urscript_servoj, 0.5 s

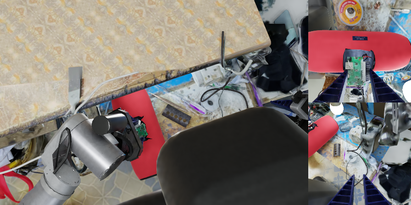R joints -13 -113 95 -144 91 39 45, 164 -262 202, 62 45 -64, 58 -81 0, 18. L joints -18 35 -37 -134 39 95 -66, 224 61 127, 8 -26 -96, 99 8 6, 44. Camera 129 48 1107, 15 -5 -99, -33 -94 0
servoj([-0.2338, -1.9808, 1.6552, -2.5205, 1.5836, 0.6821, 0.7868]) # right
rq_move(210) # right
servoj([-0.3081, 0.6111, -0.6487, -2.3357, 0.6858, 1.6536, -1.1581]) # left
rq_move(147) # left

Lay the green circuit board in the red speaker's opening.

rq_move(211) # right
servoj([-0.3387, 0.6498, -0.7046, -2.3094, 0.6904, 1.5907, -1.1918]) # left
rq_move(255) # left
